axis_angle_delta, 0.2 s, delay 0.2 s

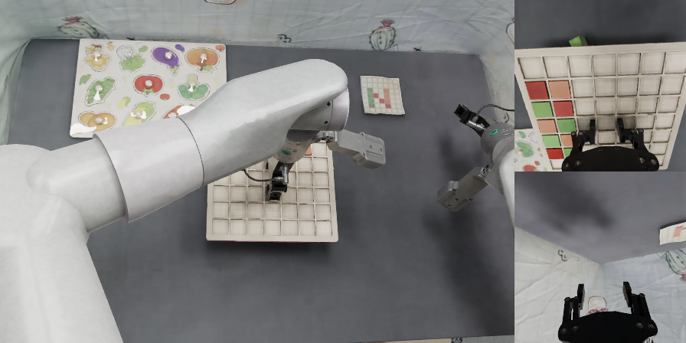R 515 -348 115, 62 -33 -71, 47 88 0, 57. L 410 46 95, 0 0 -100, -100 3 0, 31. Camera 150 184 840, 34 -14 -93, -5 -99 13

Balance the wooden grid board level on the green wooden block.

right position: 0.0 0.0 0.0; rotation: 0.09 0.74 -0.67 0.1; gripper: 5.7
left position: 0.8 -4.8 0.1; rotation: 0.08 0.00 -1.00 1.6; gripper: 2.5
